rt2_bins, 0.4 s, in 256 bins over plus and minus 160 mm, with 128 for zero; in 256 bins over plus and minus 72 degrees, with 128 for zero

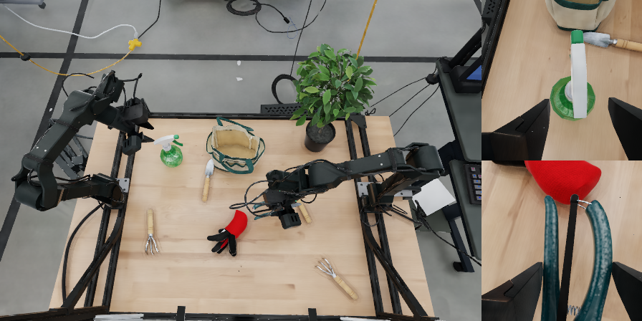R -33 -95 90, -13 46 -88, 96 27 0, 52. L 176 309 200, 8 -56 -82, -99 -17 2, 44. Camera -291 4 1015, 42 1 -91, 1 -100 0

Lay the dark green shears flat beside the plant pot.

0 228 54 105 131 127 53 220 128 128 128 128 128 128 114
